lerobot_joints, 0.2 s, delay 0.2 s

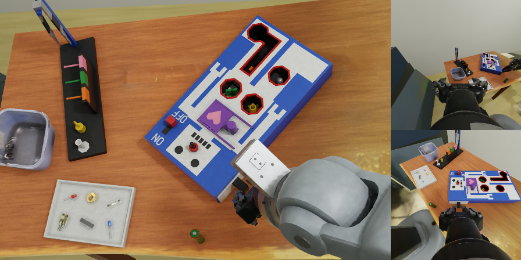R joints -5 35 -76 113 72 -32 16, 380 -94 25, 31 39 -87, 78 -62 -1, 22. L joints 128 -71 -73 -136 -27 30 32, 306 332 190, 78 -24 -57, -30 -95 -1, 102. Camera 152 -199 850, 36 21 -91, 8 -98 -19
{"right_j1.pos": -4.9, "right_j2.pos": 35.2, "right_j3.pos": -75.8, "right_j4.pos": 112.8, "right_j5.pos": 72.3, "right_j6.pos": -31.5, "right_j7.pos": 16.2, "right_grip.pos": 22, "left_j1.pos": 127.9, "left_j2.pos": -70.8, "left_j3.pos": -73.3, "left_j4.pos": -135.9, "left_j5.pos": -26.8, "left_j6.pos": 30.0, "left_j7.pos": 31.7, "left_grip.pos": 100}

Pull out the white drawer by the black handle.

{"right_j1.pos": -4.9, "right_j2.pos": 34.2, "right_j3.pos": -76.1, "right_j4.pos": 113.4, "right_j5.pos": 71.7, "right_j6.pos": -31.4, "right_j7.pos": 15.8, "right_grip.pos": 0, "left_j1.pos": 127.9, "left_j2.pos": -70.8, "left_j3.pos": -73.3, "left_j4.pos": -135.9, "left_j5.pos": -26.8, "left_j6.pos": 30.0, "left_j7.pos": 31.7, "left_grip.pos": 100}
